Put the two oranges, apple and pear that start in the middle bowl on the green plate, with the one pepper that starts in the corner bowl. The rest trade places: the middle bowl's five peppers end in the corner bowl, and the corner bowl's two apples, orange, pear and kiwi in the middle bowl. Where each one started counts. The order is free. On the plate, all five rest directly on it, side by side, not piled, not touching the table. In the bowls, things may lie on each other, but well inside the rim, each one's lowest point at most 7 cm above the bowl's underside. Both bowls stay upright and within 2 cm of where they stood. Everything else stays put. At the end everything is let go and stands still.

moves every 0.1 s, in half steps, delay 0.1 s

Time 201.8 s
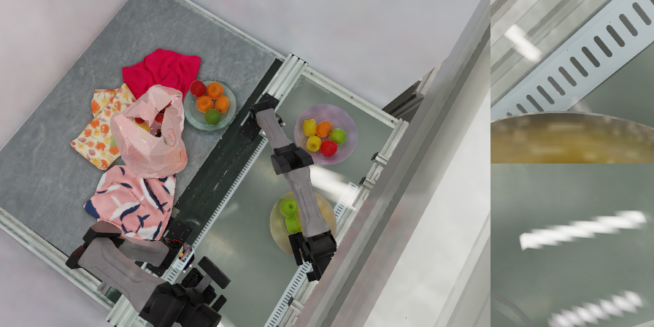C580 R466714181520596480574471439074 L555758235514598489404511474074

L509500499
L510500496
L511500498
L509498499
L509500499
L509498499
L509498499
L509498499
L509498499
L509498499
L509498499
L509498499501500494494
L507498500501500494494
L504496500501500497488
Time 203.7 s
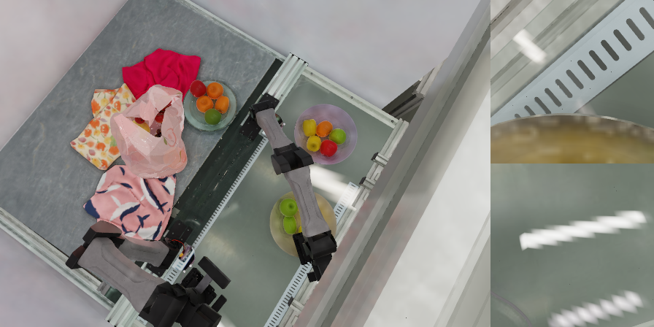C580 R466714181520596480574471439074 L556755234518598487405514473050

L508370528484488494494
L525376543481476493494
L539402561485466495494
L550436575493456500504
L547470560497460499500
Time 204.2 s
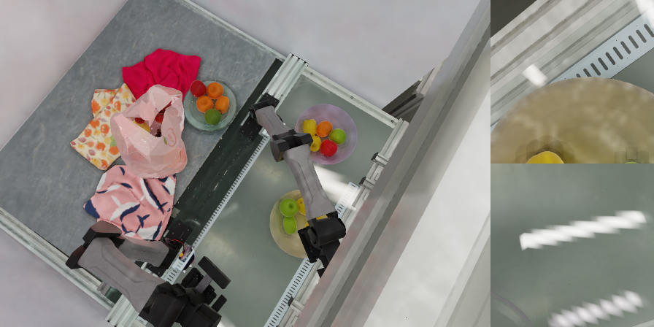C580 R466714181520596480574471439074 L558734239523595478408514463049

L544486558498460501500
L536488560498458501500
L526484548497466502500
L527472549493464500500
L533472560492458498500
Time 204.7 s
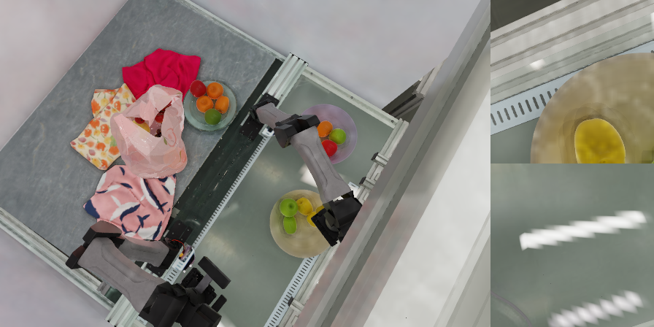C580 R466714181520596480574471439074 L567730252527595485420513442049

L525480555494464499500
L529482560494460499500
L528484563494458499500
L519492549496466500500
L522488557494460499500
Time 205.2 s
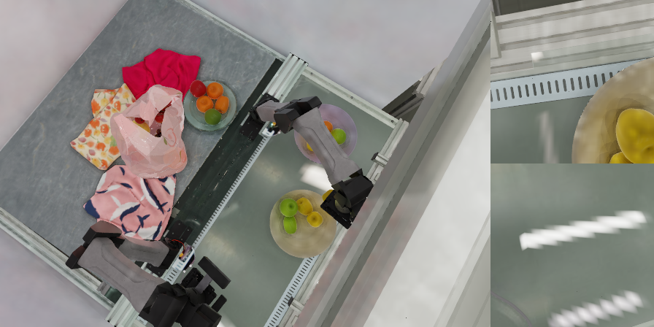C580 R466714181520596480574471439074 L572727265529595490435512425049

L522488562493456497500
L514490548494466499500
L517488556494462499500
L517488560493458497500
L505492579499454503500
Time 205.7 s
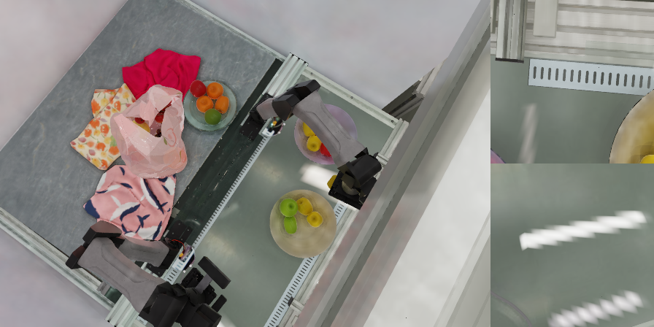C580 R466714181520596480574471439074 L575725277532595494454510412049

L502490589502450503500
L497492573503460505500
L491494575504458507500
L488494579504454507500
L487494588503448505500
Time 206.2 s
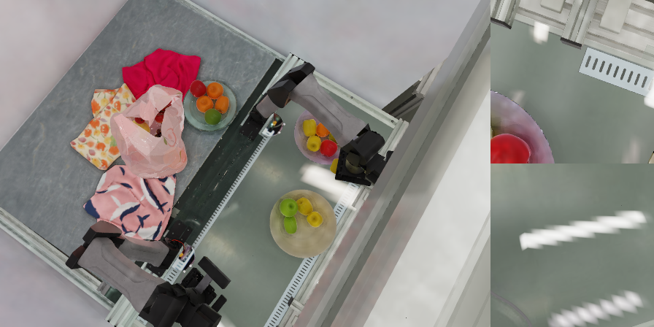C580 R466714181520596480574471439074 L578723290533595501480508402049

L485490592503446505500
L483488589502446503500
L483488585502446503500
L482492583503444505500
L479492582502444506500
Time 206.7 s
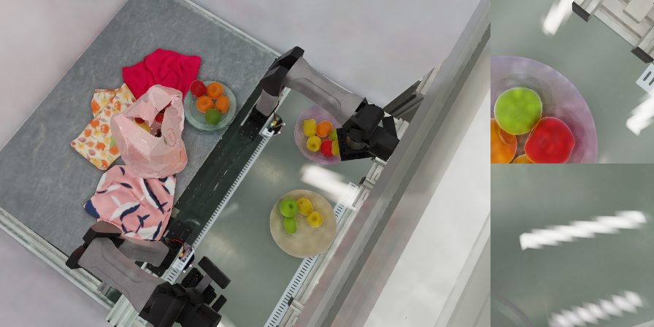C580 R466714181520596480574471439074 L578720306533594509513505401049

L475494580502444506500
L470494580502446506500
L468494573502448506500
L470496564504452507500
L470500550504462507500
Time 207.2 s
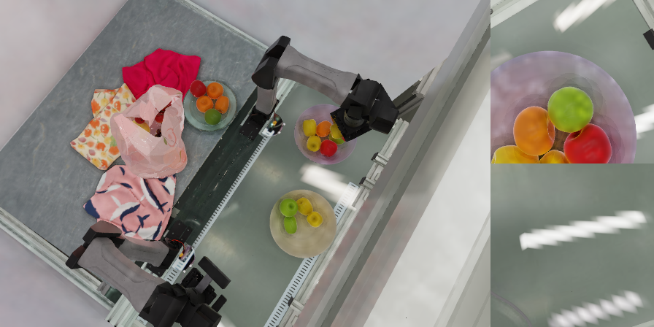C580 R466714181520596480574471439074 L577717320530594517545502411049

L472502542504468510500
L471504537504472510500
L475502535503474508500
L474504531504480510500
L480504517503488508500
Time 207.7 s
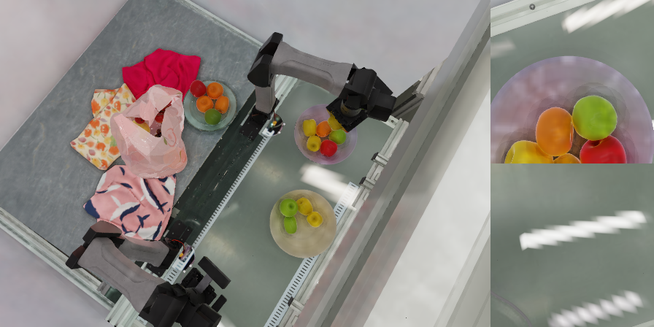C580 R466714181520596480574471439074 L575716326528594521561500420049

L487506506503494508500
L492508498501498509500
L495508496501500509500
L495508496501500509500
L495508496501500509500
L496508498501500509500
L494508499501500509500
L494508499501500509500
L495508496501500509500
L495508496501500509500
L495508496501500509500
L494506499501500509500
L494506499501500509500
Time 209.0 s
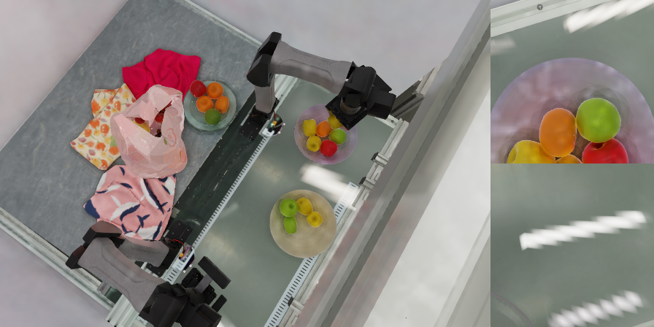C580 R466714181520596480574471439074 L575716327527594522563500422049

L494504499502500506500
L493502497
L493502497
L494502499
L496502500
L496502500
L496502500
L496502500
L496502500
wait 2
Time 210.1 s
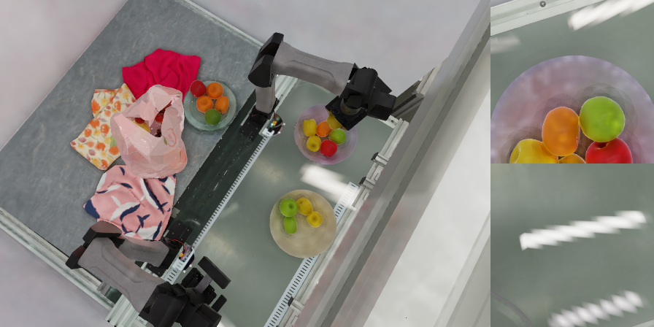C580 R466714181520596480574471439074 L574717327524594523563503422050

hold
L501496497
L501496497
L502496496
L502496496
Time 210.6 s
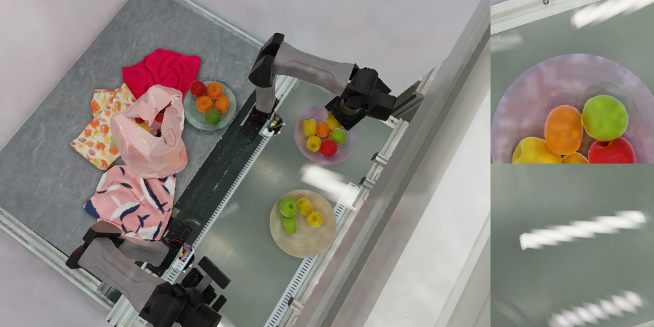C580 R466714181520596480574471439074 L574717327523594523563504422050

L520520506
L537542514497502499500
L545554514
L554568522
L558572525497508495500
L564574530495508492500
L553554521496510490500
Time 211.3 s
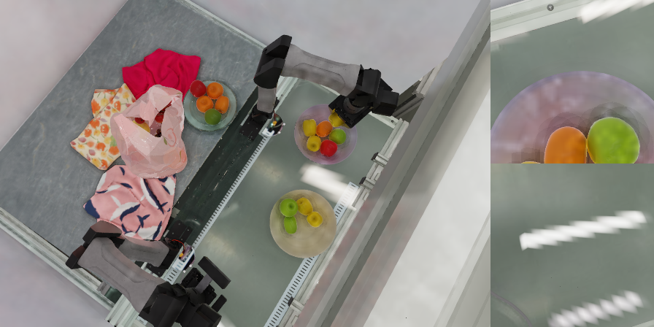C580 R466714181520596480574471439074 L579727333519595524566506425050

L550558518496510490500
L548566519496510490500
L545580526498510494500
L536562520498508494500
L533558510498510494500
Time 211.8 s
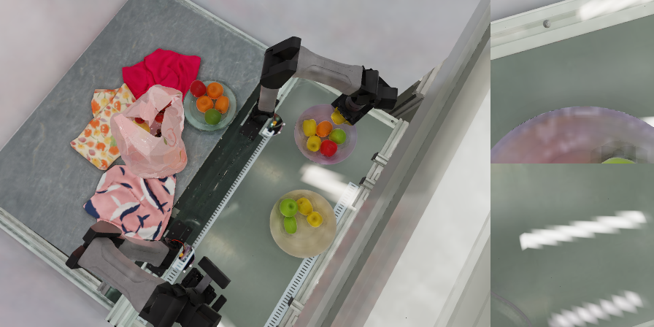C580 R466714181520596480574471439074 L585738339519595524566506425050

L530552502499510491500
L525558503498508494500
L519550504500506496500
L519542504498506494500
L518536503497506492500
